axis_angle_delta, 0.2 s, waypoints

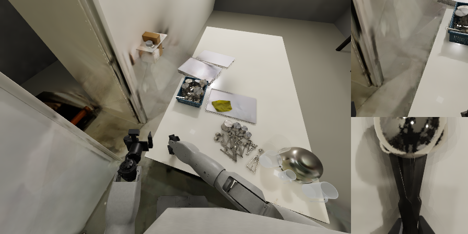R 469 67 26, 8 1 -100, 29 -96 1, 13. L 452 244 364, 93 -1 -36, -1 -100 -1, 89. Base. Camera 162 59 967, 55 1 -84, 0 -100 -1

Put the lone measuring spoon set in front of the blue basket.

right position: 0.0 0.8 -0.8; rotation: 0.43 0.84 0.33 1.1; gripper: 0.0
base: 0.0 0.0 0.0
